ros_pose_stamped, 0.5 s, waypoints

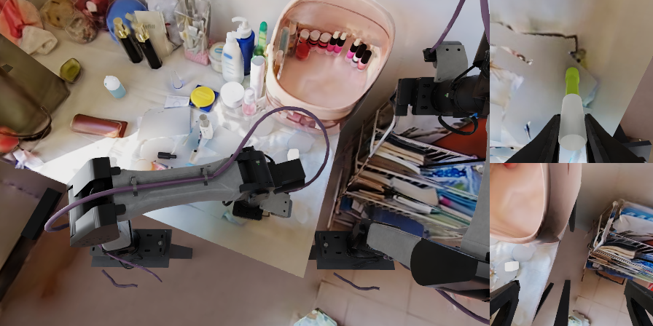R 279 -356 308, 50 1 -87, 1 -100 0, 90. L 96 -16 113, 0 1 -100, -98 18 0, 20. Camera -39 -5 796, 33 0 -94, 1 -100 0
right_pose: {position: {x: 0.2787, y: -0.3565, z: 0.3081}, orientation: {x: -0.966, y: -0.007, z: -0.257, w: 0.002}}
right_gripper: {position: 0.0896}
left_pose: {position: {x: 0.0964, y: -0.0158, z: 0.1127}, orientation: {x: -0.641, y: 0.768, z: 0.003, w: 0.003}}
left_gripper: {position: 0.0205}

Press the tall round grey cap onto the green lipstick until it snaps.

right_pose: {position: {x: 0.2787, y: -0.3564, z: 0.3081}, orientation: {x: -0.966, y: -0.007, z: -0.257, w: 0.002}}
left_pose: {position: {x: 0.0949, y: -0.0193, z: 0.0701}, orientation: {x: -0.641, y: 0.768, z: 0.003, w: 0.001}}
left_gripper: {position: 0.0000}
